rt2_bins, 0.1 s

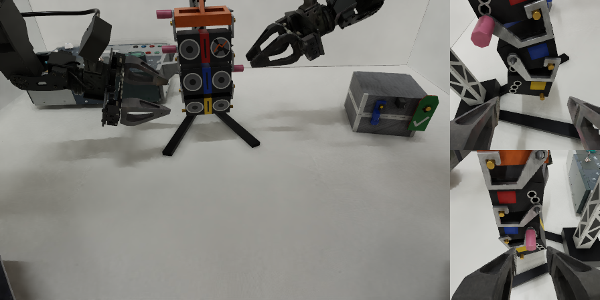R 384 -47 146, -15 89 -42, 99 16 -1, 29. L 347 123 93, 26 -91 -32, -93 -13 -35, 67. Camera -108 0 315, 79 2 -61, 1 -100 -2

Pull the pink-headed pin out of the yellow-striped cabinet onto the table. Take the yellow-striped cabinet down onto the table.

0 127 134 127 128 128 128 164 130 122 127 129 127 129 0
